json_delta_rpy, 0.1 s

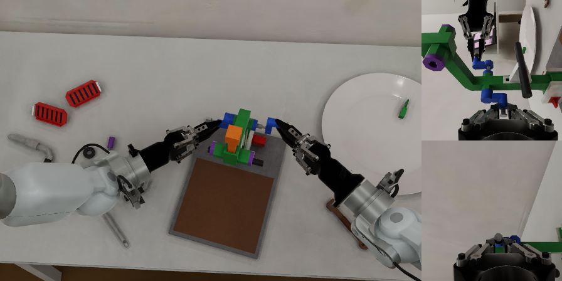R 567 -99 200, 67 74 1, 2 -1 -100, 16. L 586 24 140, 56 -83 -1, 0 1 -100, 16. Camera 113 -1 1092, 42 3 -91, 8 -100 0

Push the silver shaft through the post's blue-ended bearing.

{"right": {"position": {"x": -0.1, "y": -0.7, "z": -0.4}, "grip": 0.00}, "left": {"grip": 0.00}}
